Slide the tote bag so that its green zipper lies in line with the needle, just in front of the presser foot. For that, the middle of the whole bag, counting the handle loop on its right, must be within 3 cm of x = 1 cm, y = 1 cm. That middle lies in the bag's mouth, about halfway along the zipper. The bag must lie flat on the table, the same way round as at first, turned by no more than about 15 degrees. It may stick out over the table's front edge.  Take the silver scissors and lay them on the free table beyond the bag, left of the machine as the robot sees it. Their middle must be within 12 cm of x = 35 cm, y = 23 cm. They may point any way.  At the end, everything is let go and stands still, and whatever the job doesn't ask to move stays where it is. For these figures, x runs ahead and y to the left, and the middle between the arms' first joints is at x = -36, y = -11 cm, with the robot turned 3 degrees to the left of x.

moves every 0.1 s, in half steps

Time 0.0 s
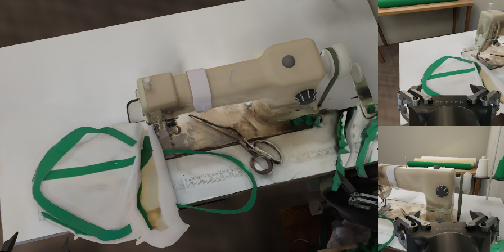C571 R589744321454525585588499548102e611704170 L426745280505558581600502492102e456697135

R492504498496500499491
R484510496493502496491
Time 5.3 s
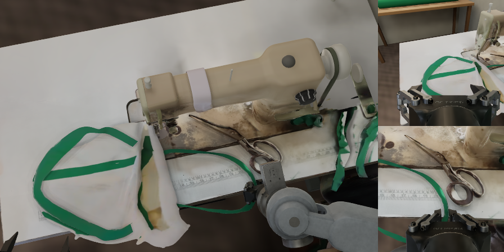C571 R540791316490590542597499525016e636717263 L426745280505558581600502492102e456697135

R507498471500494500490
R505498472
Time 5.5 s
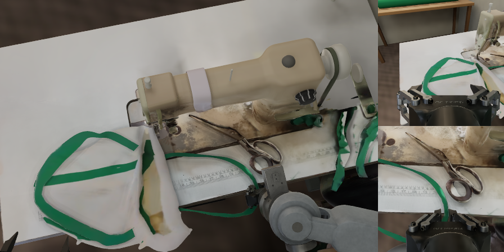C571 R541791314490590541596499526016e638716262 L426745280505558581600502492102e456697135

R509500480
R514500485e518476509
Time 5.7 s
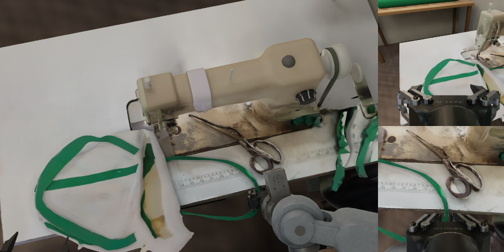C571 R542791312489590541596499527016e639715262 L426745280505558581600502492102e456697135

R516500485e520474511
R513498489
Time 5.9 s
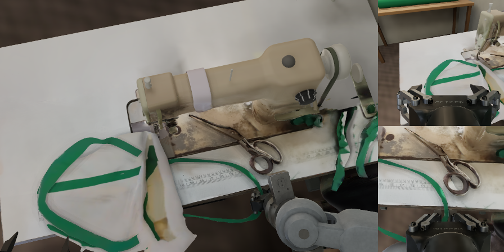C571 R543791311489590541596499527016e641712263 L426745280505558581600502492102e456697135

R513498491
R513498491
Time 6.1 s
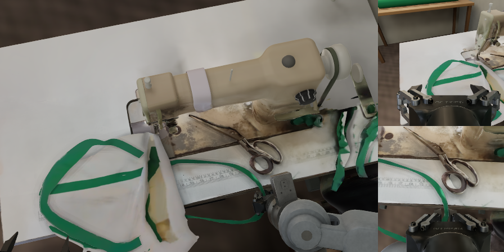C571 R544791311489590541596499527016e642711263 L426745280505558581600502492102e456697135

R511498488
R509500490
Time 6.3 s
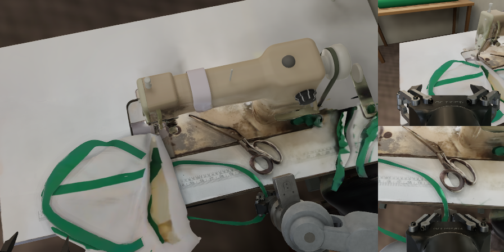C571 R546791310489590541596499527016e643710262 L426745280505558581600502492102e456697135

R504500493
R501500496
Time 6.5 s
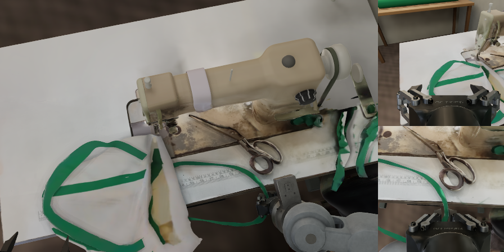C571 R546791309489590541596499527016e644710262 L426745280505558581600502492102e456697135

hold
hold
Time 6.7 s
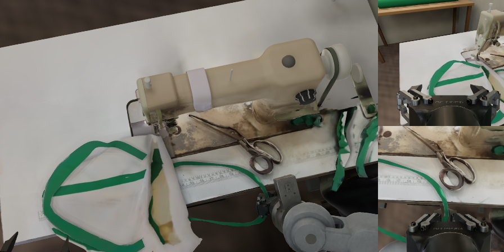C571 R546791309489590541596499527016e644710262 L426745280505558581600502492102e456697135

R500498498500500500519 L505502505499504498460
R500498498500500500519 L510504509497506495460
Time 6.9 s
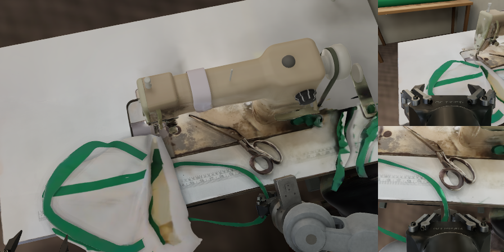C571 R546791309489590541596499527023e644710262 L427746281507559581600501491083e454697136

R499492498500500500516 L522508526493508496460
R500486498500500500505 L536514540488508497463e413502528
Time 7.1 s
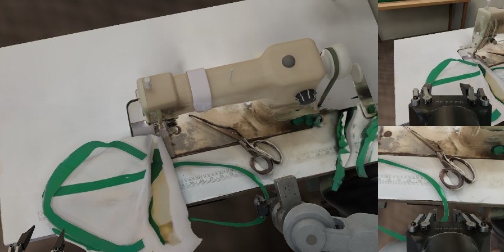C571 R546790309489590541596499527032e644710262 L428747282509561579599499489061e451698137

R500466498 L555514559485508501475e369492548
R502450500 L569522564481508502486
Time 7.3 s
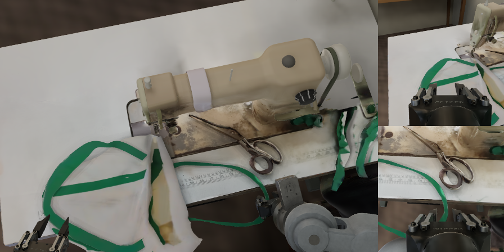C571 R547787308490591541596499527033e645708262 L434749290511566574599498488038e433696144

R512426509 L580520567482508500500
R525414516502496500500 L578526560479508501500e303428655
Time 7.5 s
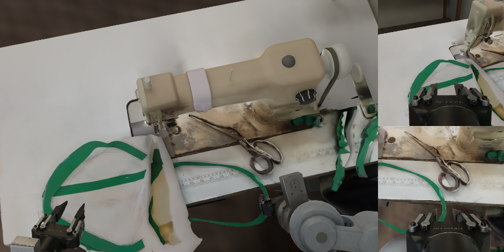C571 R548782307489591540596499527033e646707263 L440750295512569571599497486037e416690153

R545418534506490501500 L579526557479504501500e352462676
R559432543506488501500 L575524556481502502500
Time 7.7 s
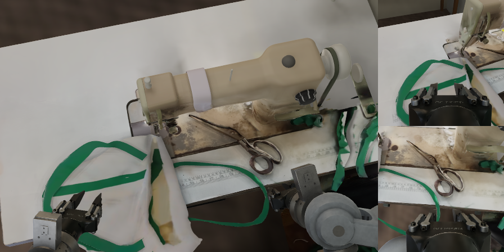C571 R551774310487591540595500531033e651699263 L448753301513575565599495486036e400686171

R576450552504486501500 L580522553483498502500
R578460558506482501500e555354477 L584522554484494500500e476556671
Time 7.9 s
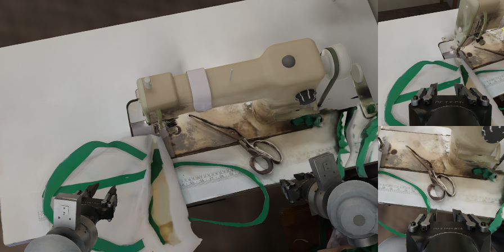C571 R557769314483590540593502536033e657686261 L455755306512578561599494487036e395690186

R581470555507484498500 L593522548484490500500e508580669
R576474550505488497500 L599520549484486500500e542608663
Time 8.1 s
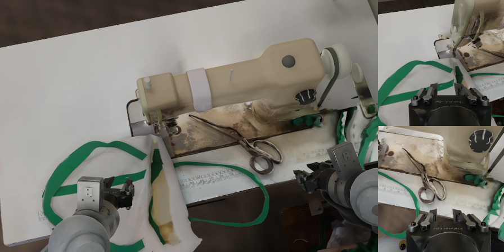C571 R566765319479589540590501543033e662670258 L466758312509583555600494494036e396700205

R560478540504490499500 L604516544486486497500
R554480538505492497500 L593518540486482497500
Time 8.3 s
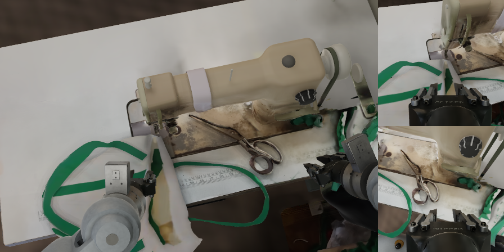C571 R571763323478589540588501547033e664662255 L476760316507585552600492500036e404712219

R539486526502494499500 L595520532487480495500
R531488524502496499500 L596520530489478495500e541492650
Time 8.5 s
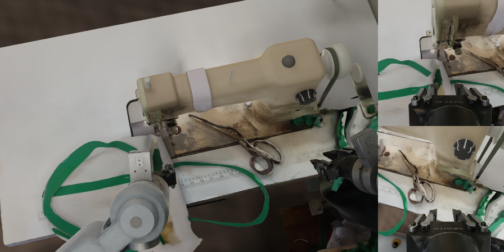C571 R573762324477589540587500549033e664658254 L483761318505587549599491506036e412719227

R521492515 L595522525487474495500e502410690
R515494514502498500500 L579518532489474501500
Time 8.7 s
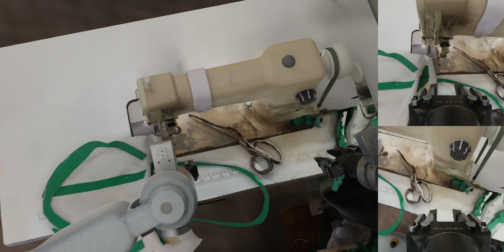C571 R576761326477588540587500550033e664656253 L496763321503590544597488519036e414709250

R506496508 L584522527490474500500
R508498508 L584524525490472498500
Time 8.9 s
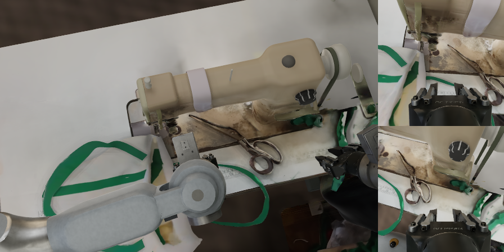C571 R576761326476588541586500550033e664655253 L506765323500591541595487529036e420701266

R503498505 L584526527490470498500e589440617
R501498504 L586526527488468497500e599452599
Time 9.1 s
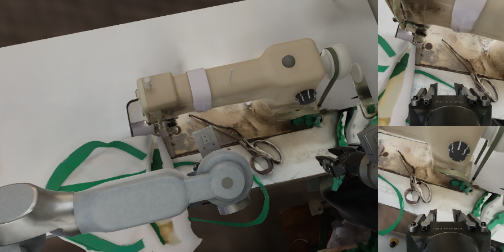C571 R576761326476588541586500550033e664654253 L516768324497593536591487540036e429696277

R501498504 L582526528490468498500
R501498504 L582528526491466496500
